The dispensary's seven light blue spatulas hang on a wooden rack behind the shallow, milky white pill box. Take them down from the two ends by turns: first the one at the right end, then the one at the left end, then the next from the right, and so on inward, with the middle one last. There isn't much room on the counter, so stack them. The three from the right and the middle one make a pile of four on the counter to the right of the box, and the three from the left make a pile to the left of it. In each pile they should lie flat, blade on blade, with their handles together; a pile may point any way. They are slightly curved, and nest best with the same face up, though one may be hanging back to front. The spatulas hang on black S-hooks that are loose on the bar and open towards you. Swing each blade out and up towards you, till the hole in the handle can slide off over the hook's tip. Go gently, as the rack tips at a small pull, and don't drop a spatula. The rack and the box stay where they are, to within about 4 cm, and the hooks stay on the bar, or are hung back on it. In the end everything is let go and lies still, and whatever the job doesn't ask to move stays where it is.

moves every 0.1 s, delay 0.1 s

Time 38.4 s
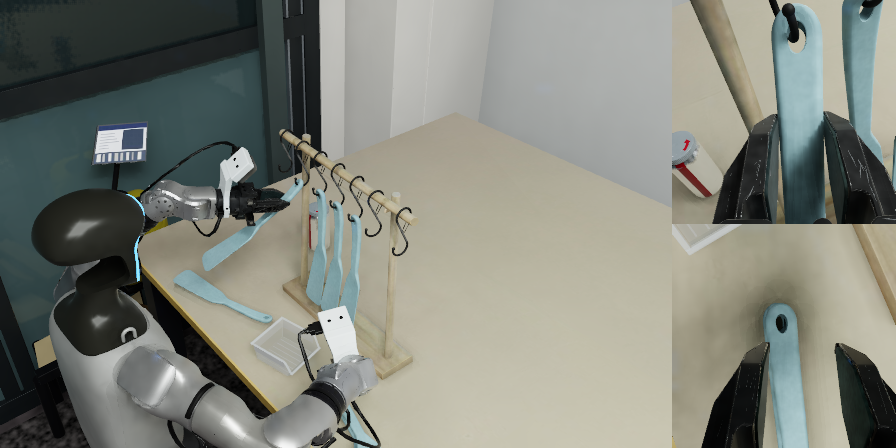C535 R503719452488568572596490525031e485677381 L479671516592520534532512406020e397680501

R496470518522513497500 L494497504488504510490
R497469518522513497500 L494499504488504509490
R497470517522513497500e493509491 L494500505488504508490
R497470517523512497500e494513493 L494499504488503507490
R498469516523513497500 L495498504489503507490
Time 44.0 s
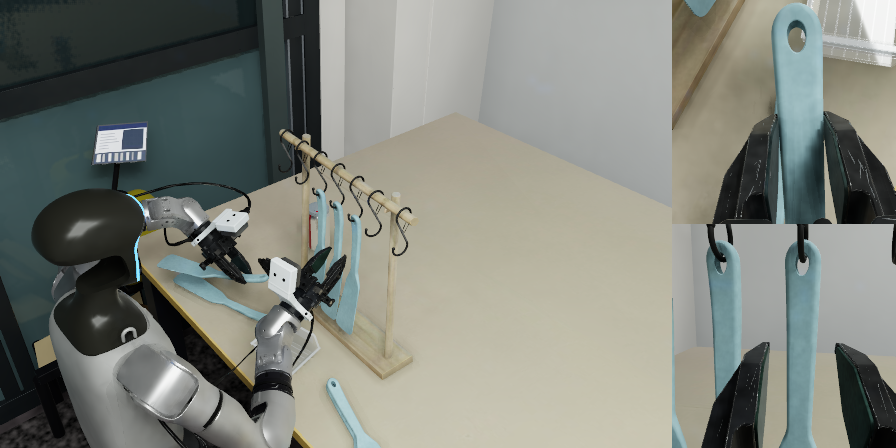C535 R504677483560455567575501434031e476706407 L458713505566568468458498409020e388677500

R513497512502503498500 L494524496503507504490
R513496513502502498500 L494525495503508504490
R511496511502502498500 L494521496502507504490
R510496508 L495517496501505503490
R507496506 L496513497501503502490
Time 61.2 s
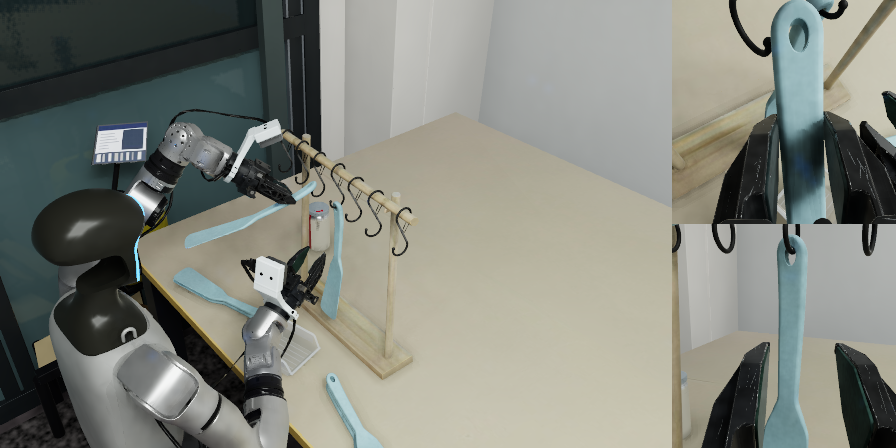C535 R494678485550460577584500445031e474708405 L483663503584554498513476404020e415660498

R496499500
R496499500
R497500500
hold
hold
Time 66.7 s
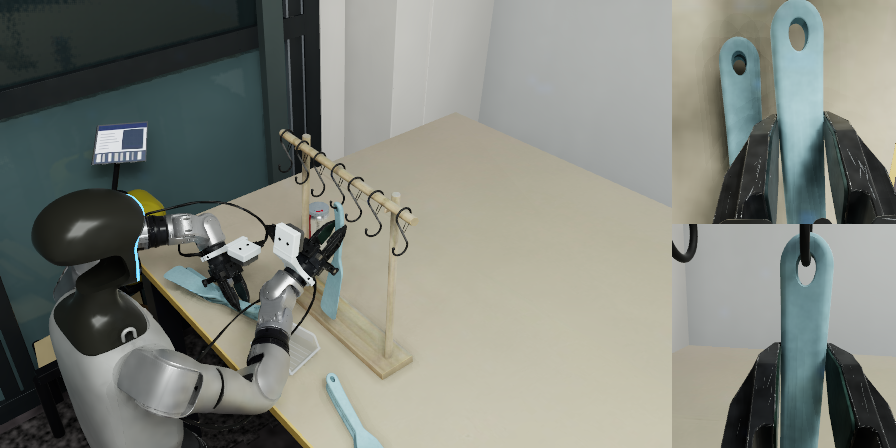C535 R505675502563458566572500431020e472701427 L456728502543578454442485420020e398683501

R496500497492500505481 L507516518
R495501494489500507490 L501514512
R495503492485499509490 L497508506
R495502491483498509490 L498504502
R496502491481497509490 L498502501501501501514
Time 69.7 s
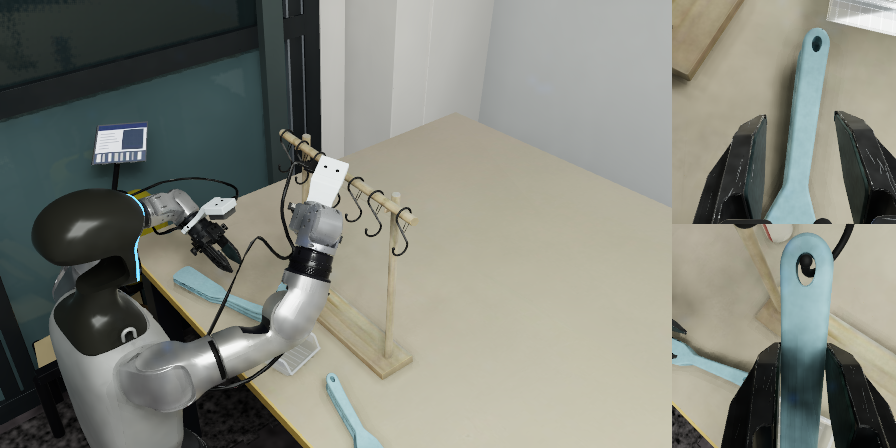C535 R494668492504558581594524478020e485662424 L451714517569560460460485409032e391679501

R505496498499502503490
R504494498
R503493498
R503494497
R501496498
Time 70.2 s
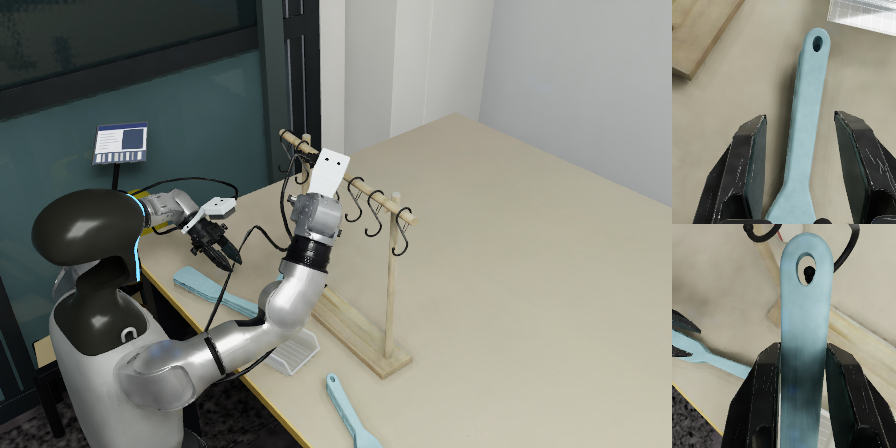C535 R494665492502559581594527478020e484658425 L451714517569560460460485409032e391679501

R499497499
R495495500
R494495500
R497497500
hold
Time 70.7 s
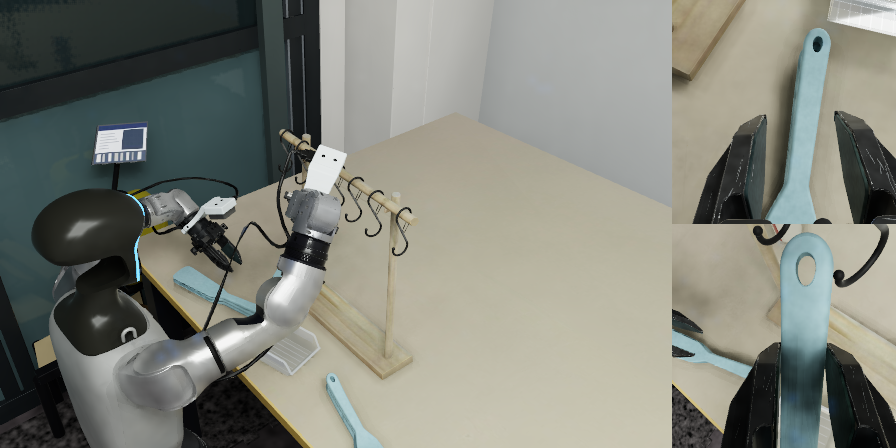C535 R493664492504559581594526477020e483657425 L451713517569560460460485409032e391679501

hold
hold
R500502497501498501490
R499504495502495501490
R497511488504488500490
R499518483505485499490
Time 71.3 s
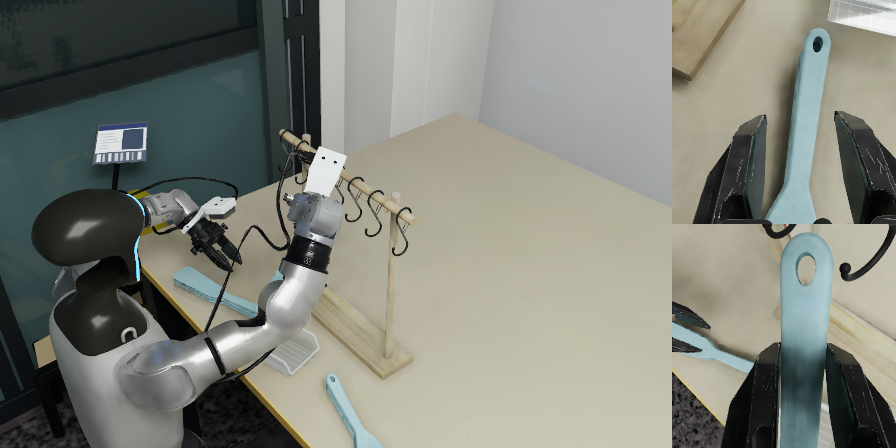C535 R492665491498557582594528482020e485659423 L451713517569560460460485409032e391679501

R502526477504484497490
R500529476503484496490e514520462
R501529477503486496490e511517461
R499531477502488496490
R499533478501489496490
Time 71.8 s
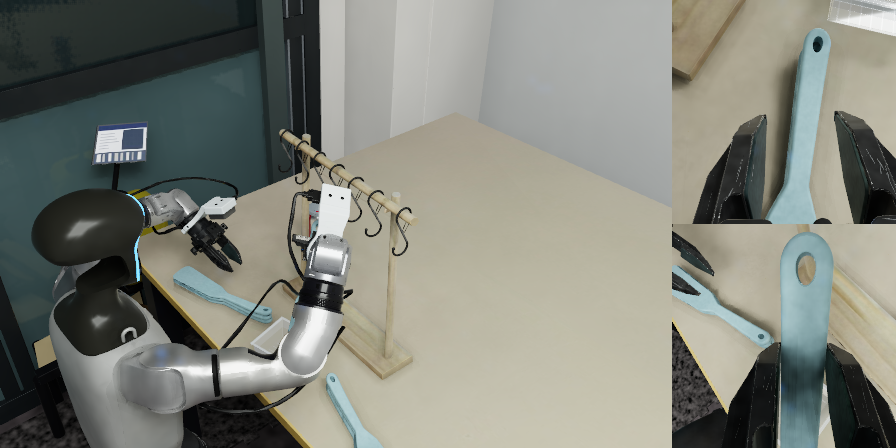C535 R492676481481554582596527504020e490667410 L451713517569560460460485409032e391679501

R502531477501491495490
R503520484501494496490
R504520483500494496490
R505524480498493496490
R508532475497492495490
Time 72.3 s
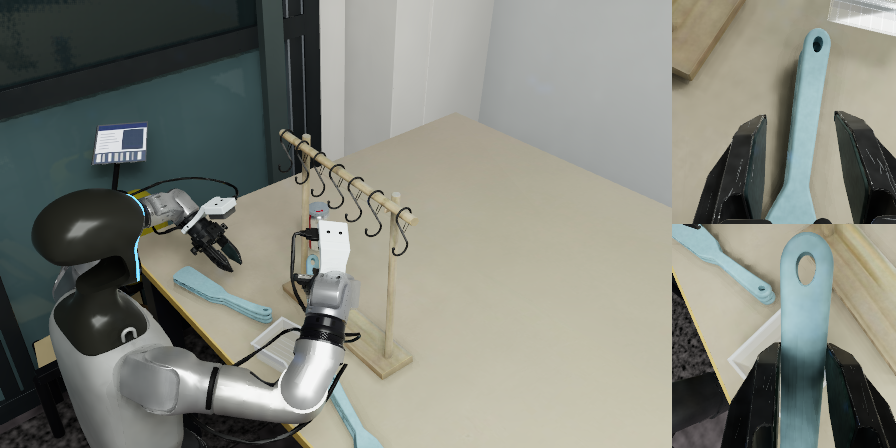C535 R492689472473555579596523517020e491673399 L451713517569560460460485409032e391679501

R505522483498494496490
R505523482497494495490
R506526479495493494490
R508533474492492493490
R506524481495494495490
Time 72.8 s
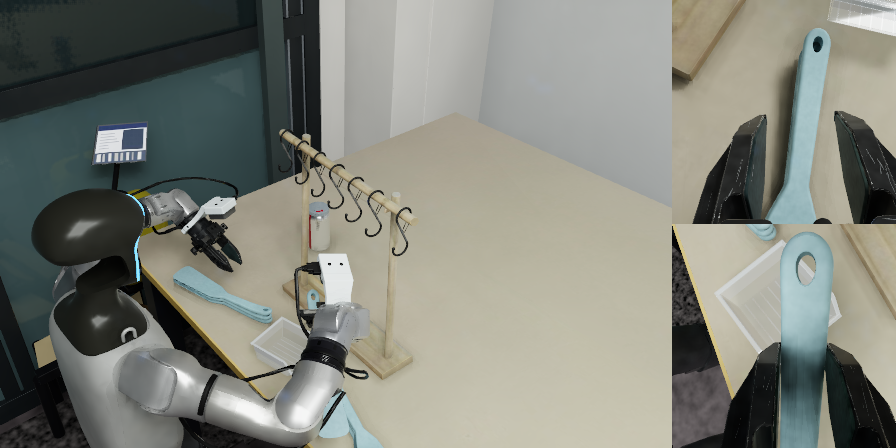C535 R493701463467562571594520526020e490676392 L451713517569560460460485409032e391679501

R506525480494494495490
R507528477492493494490
R508532474490492493490
R508522482493495495490
R508519484494496496490
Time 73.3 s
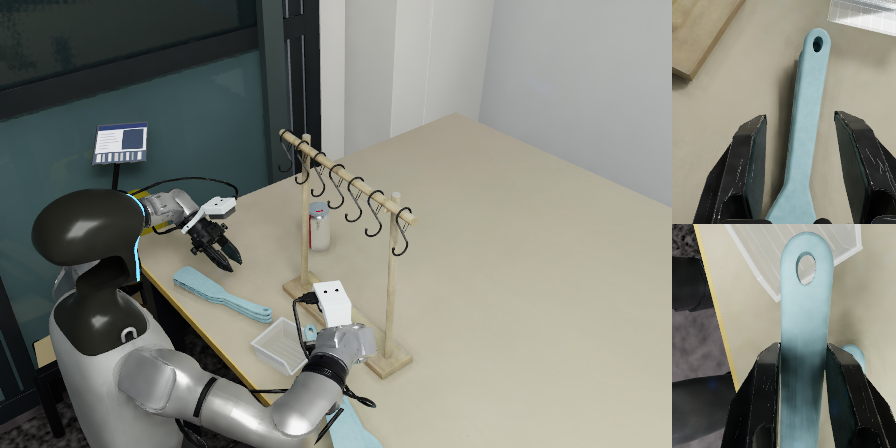C535 R493712454463571559591516537020e489677389 L451713517569560460460485409032e391679501

R508518484494496496490
R507519483493496496490
R507517485494497496490
R507514487495499497490
R506511489496499497490
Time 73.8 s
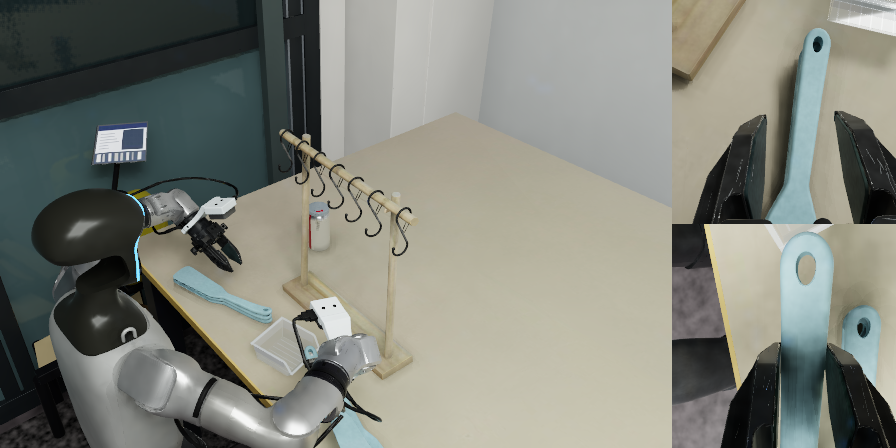C535 R494719449462577551589515543020e488677388 L451713517569560460460485409032e391679501

R506509490497500497490
R506509490497500498490
R506509490497500498490
R506508491496500498490
R505508492497500498490
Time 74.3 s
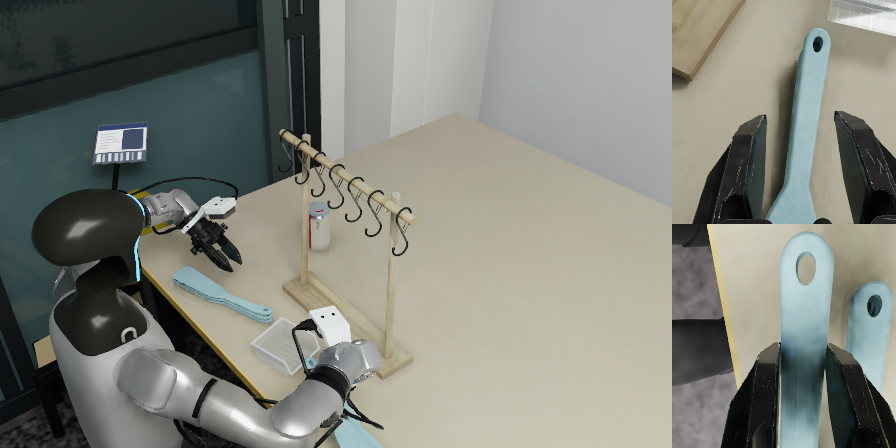C535 R494723446462580546588515545020e488678388 L451713517569560460460485409032e391679501

R505505493
R504503496
R505502496
R505502496
R504502496
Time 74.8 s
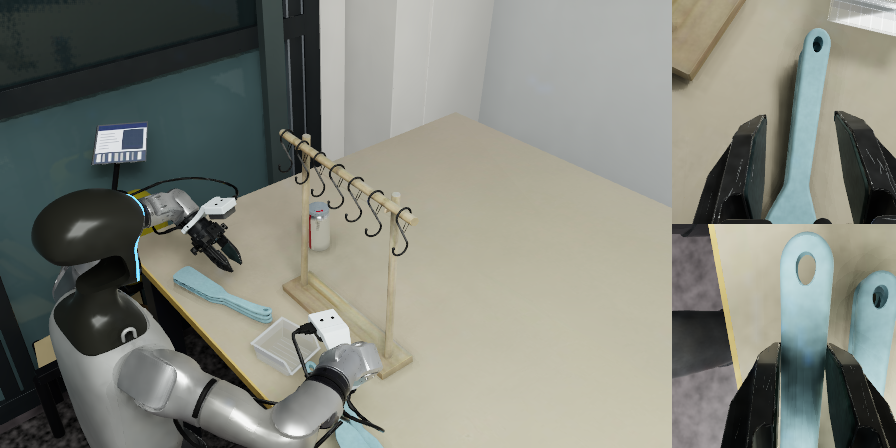C535 R494724445463581545587515546020e488678388 L451713517569560460460485409032e391679501

R504502496
R504501498
R503499499
R502499499
hold
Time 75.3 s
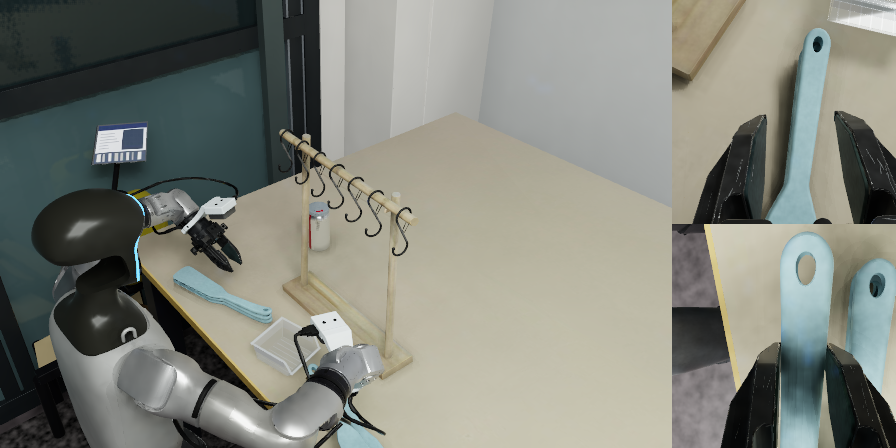C535 R495724445464582545588515545020e488678388 L451713517569560460460485409032e391679501

hold
hold
R507503503
R513505506
R521511510
R524516511
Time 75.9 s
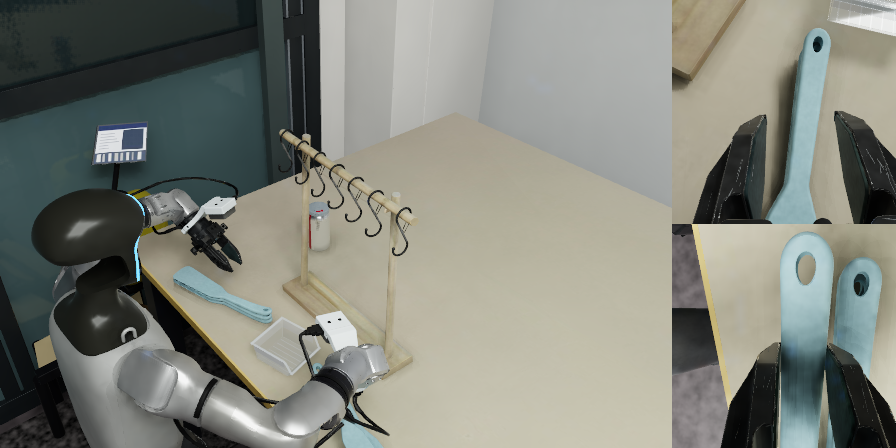C535 R498725446463581545588515545020e488679390 L451713517569560460460485409032e391679501

R517518507
R510516501
R503509499
R499505500
R498502500499500500514
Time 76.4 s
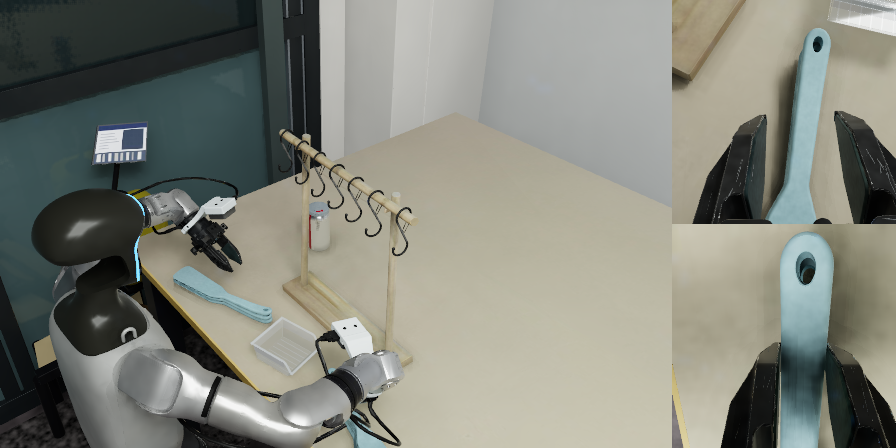C535 R504731448464582545589514544020e489683396 L451713517569560460460485409032e391679501

R498502501499500500514
R498502501499499500512
R499501501
R499501501
hold
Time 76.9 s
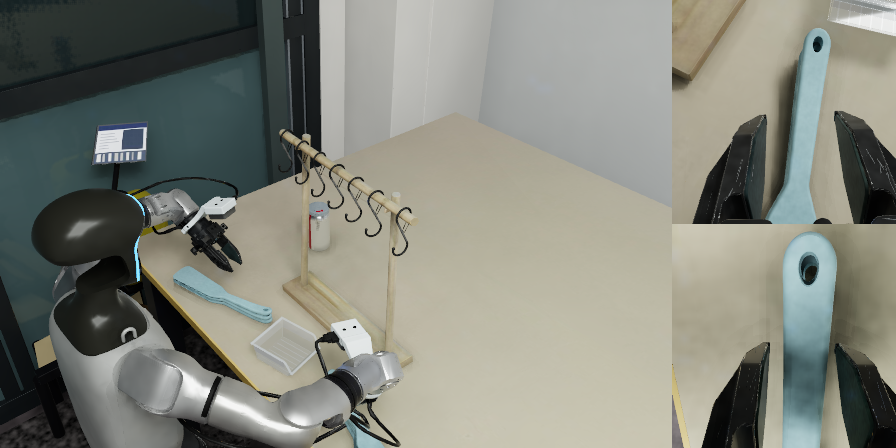C535 R504732448464582544589515544031e489683396 L451713517569560460460485409032e391679501

hold
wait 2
R500491501
R500484501501500500500
R502469497503503501500
R504457495505506503500
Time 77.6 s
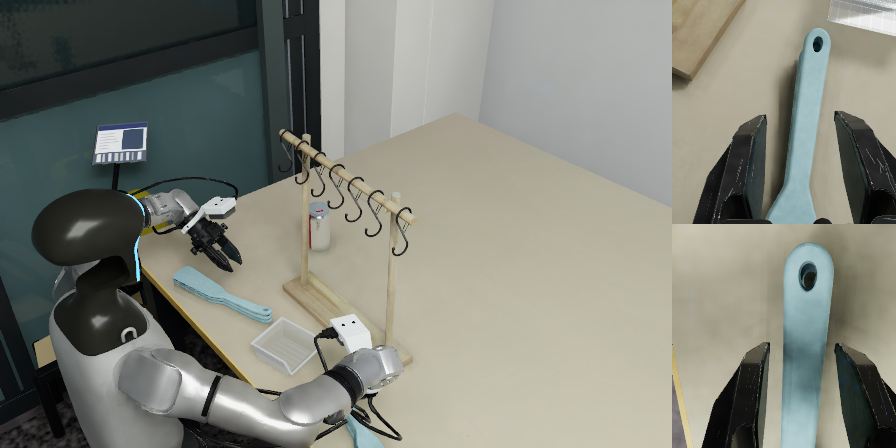C535 R504728448465582544588514545031e489681395 L451713517569560460460485409032e391679501

R509458490510510505500
R512467487514513507500
R515476484515514507500
R516478485516514506500
R514483489513511505500
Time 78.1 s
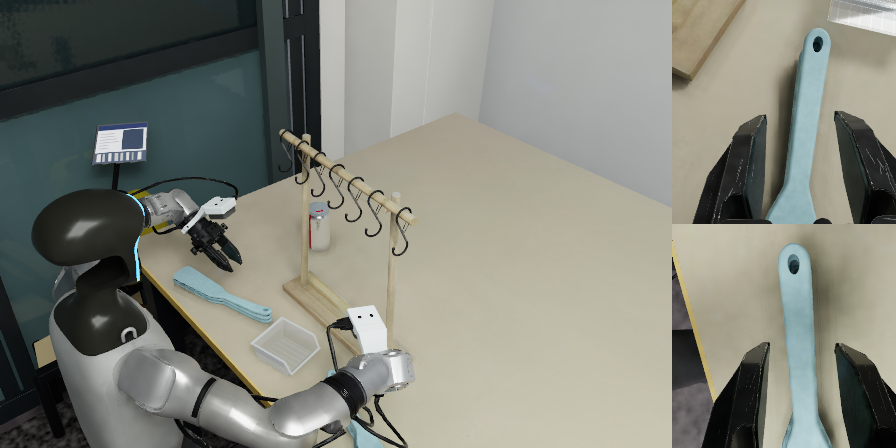C535 R509715442468573560594514532031e488676387 L451713517569560460460485409032e391679501

R511487492510508503500
R506491497506505502500
R503495497503503501500
R502497498
R502499497
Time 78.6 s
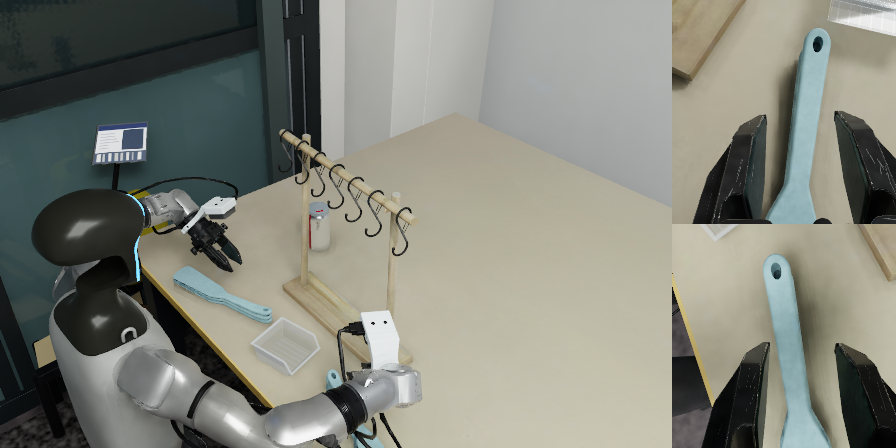C535 R512711440471565570595515526031e487676384 L451713517569560460460485409032e391679501

R502499498
R502499498
R501499499
hold
hold
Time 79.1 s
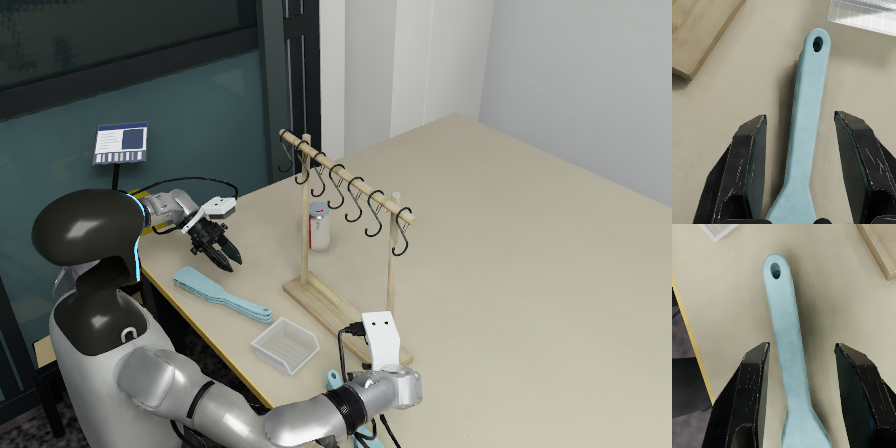C535 R512711440471565571596515525031e487676383 L451713517569560460460485409032e391679501

hold
hold
hold
hold
hold
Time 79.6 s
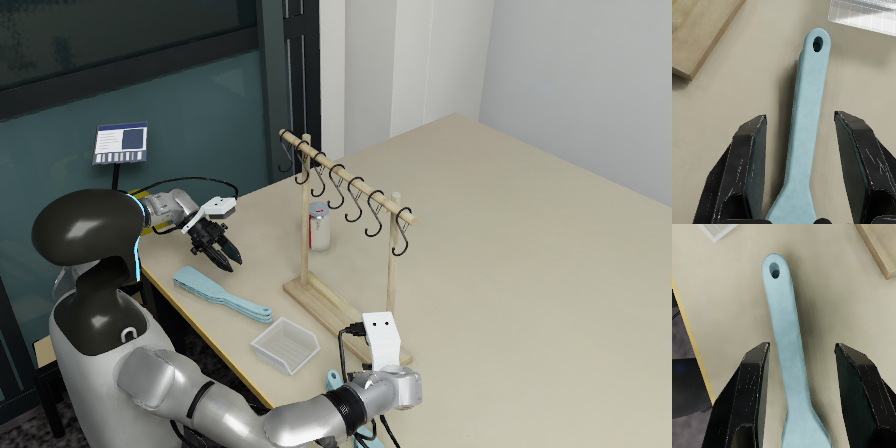C535 R512711439471565571596515525031e487676383 L451713517569560460460485409032e391679501

hold
hold
hold
hold
hold
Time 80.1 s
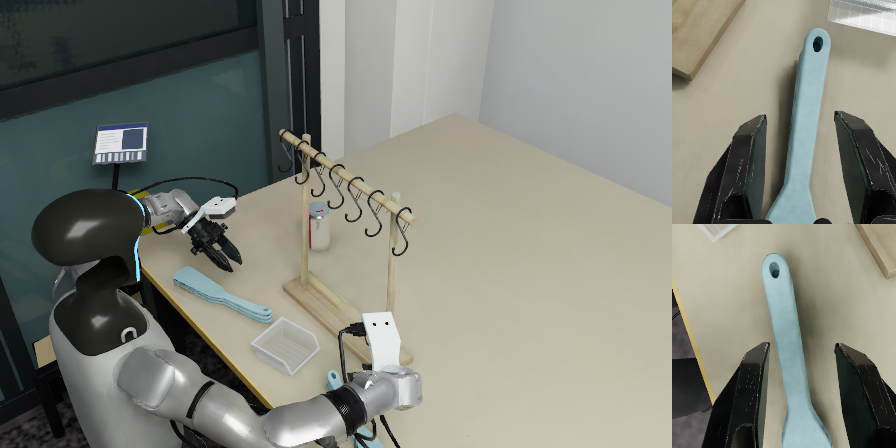C535 R512711439472565571596515525031e487676383 L451713517569560460460485409032e391679501

hold
hold
hold
hold
hold
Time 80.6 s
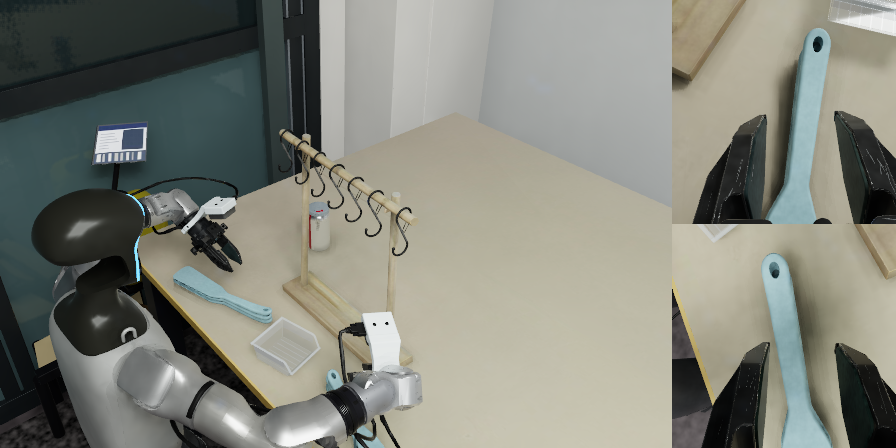C535 R512711439472565571596515525031e487676383 L451713517569560460460485409032e391679501

done
